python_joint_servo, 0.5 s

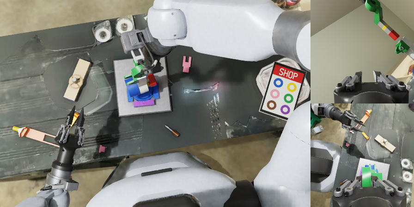R joints 73 73 -113 107 83 -22 -40, 386 -9 446, -5 26 -96, 99 16 -1, 20. L joints 71 -39 31 -81 27 -30 -70, 339 205 262, 88 -43 18, -21 -71 -67, 28. Camera 118 1 1500, 16 -3 -99, -18 -98 0
right.servo_j([1.275, 1.269, -1.966, 1.864, 1.446, -0.385, -0.692])
right.gripper.move(0.020)
left.servo_j([1.233, -0.674, 0.546, -1.418, 0.471, -0.520, -1.220])
left.gripper.move(0.028)

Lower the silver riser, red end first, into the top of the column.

right.servo_j([1.246, 1.282, -1.971, 1.857, 1.445, -0.385, -0.676])
right.gripper.move(0.000)
left.gripper.move(0.027)
